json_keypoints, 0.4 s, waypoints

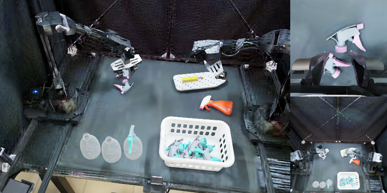R 165 -255 163, 18 -65 -74, 96 28 -1, 44. L 192 206 72, 19 9 -98, -58 81 -3, 43. Camera -669 -1 900, 66 9 -75, 13 -99 0
{"right": {"points": [143.3, -177.1, 250.8, 134.1, -264.3, 162.9, 195.5, -246.6, 162.2]}, "left": {"points": [169.6, 194.8, 189.1, 173.6, 231.6, 70.7, 210.3, 180.2, 72.8]}}

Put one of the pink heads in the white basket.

{"right": {"points": [143.3, -177.2, 250.9, 134.0, -264.3, 162.8, 195.7, -246.5, 162.1]}, "left": {"points": [172.7, 197.6, 180.6, 174.6, 238.7, 63.4, 212.2, 187.0, 63.3]}}
